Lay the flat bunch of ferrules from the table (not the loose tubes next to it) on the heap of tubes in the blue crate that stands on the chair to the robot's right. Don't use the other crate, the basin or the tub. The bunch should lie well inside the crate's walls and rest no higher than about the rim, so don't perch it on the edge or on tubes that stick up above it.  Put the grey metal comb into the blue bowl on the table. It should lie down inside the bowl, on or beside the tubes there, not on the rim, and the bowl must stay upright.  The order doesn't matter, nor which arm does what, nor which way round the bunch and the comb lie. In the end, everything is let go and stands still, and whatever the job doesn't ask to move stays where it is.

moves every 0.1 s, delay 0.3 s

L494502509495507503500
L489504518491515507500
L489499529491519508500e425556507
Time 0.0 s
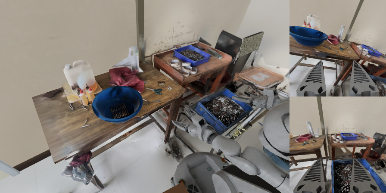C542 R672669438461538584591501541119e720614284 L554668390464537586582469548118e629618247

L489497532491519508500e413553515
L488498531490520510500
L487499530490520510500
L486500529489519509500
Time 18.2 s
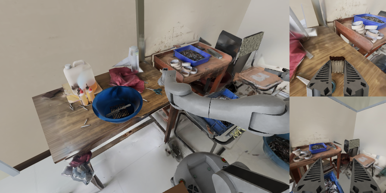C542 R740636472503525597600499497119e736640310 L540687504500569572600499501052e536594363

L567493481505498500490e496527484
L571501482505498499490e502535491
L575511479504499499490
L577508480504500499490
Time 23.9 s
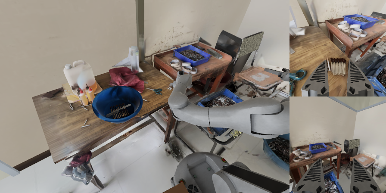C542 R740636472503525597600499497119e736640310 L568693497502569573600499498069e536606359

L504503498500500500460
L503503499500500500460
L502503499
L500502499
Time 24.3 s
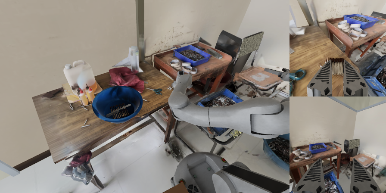C542 R740636472503525597600499497119e736640310 L569693497502569572600499498047e536606360

L500502499
L500502499
L500502499
L500502499
L500502499
L500502499
L500502499
L500502499
L500502499
L500502499
L500502499
L500502499499500500519
L500502499499500500519
L500502498499500500518
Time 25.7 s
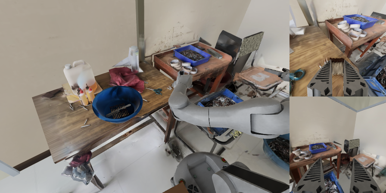C542 R740636472503525597600499497119e736640310 L569693497502569573600499498048e536606360

L500498501501500500505
L500498501
L498498501
L498498501
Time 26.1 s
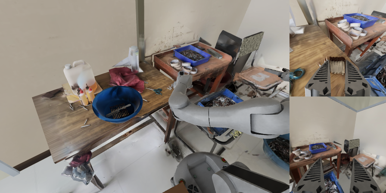C542 R740636472503525597600499497119e736640310 L569694496502569572600499498064e536606360

L498500500
L498502499
L499504499
L500505499
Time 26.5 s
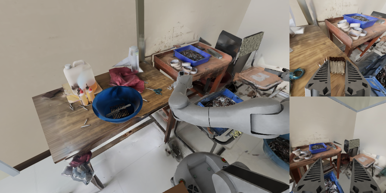C542 R740636472503525597600499497119e736640310 L569694496502569572600499498064e536607359

L501504500499501500460
L501503500499500500460
L501500500500500500460
L501500499500500500460
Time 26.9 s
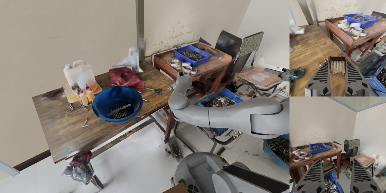C542 R740636472503525597600499497119e736640310 L568695496502569572600499498052e536607359

L501501499500500500460
hold
hold
hold
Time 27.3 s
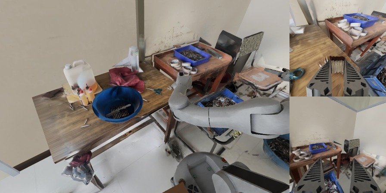C542 R740636472503525597600499497119e736640310 L569695496502569572600499498052e536607359

hold
L500492497
L500484495
L500472493501500500490
L501465493502500500490
L513465490503499500490
L525467487504499500490
L542482486505498500490
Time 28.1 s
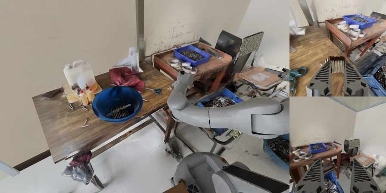C542 R740636472503525597600499497119e736640310 L570687493502569573600499498052e534605357

L551496487505497500490e513530502
L562504487505498499490e520538507
L563506488505499499490
L563506488503501499490
